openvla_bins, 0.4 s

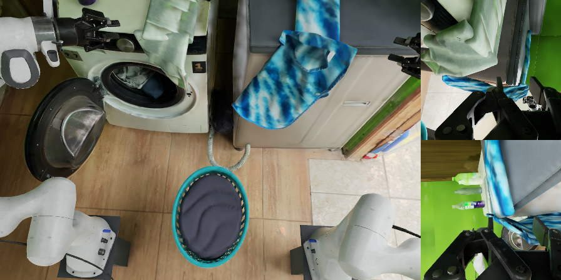R 518 -255 888, -80 -40 45, 19 55 82, 57. L -282 -329 941, 85 -22 47, 31 -52 -80, 42. Camera 1693, 0 -41 -91

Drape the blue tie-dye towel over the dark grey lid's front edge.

128 128 128 128 128 128 164 128 128 128 128 128 128 122
